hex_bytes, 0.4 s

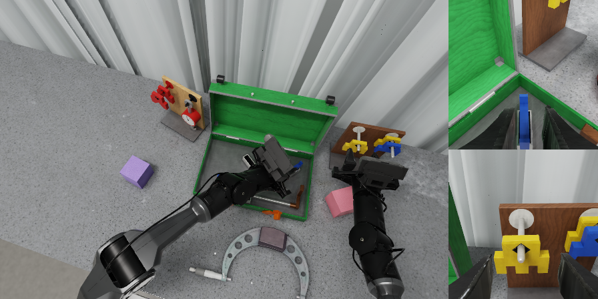R 341 642 309, 22 26 94, 97 0 -23, 52. L 172 707 308, 77 49 41, 48 0 -88, 25. Camera 807, 0 89 45, 100 0 0

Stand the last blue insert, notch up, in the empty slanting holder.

777AB572B80688D809799800800800800800800BDD
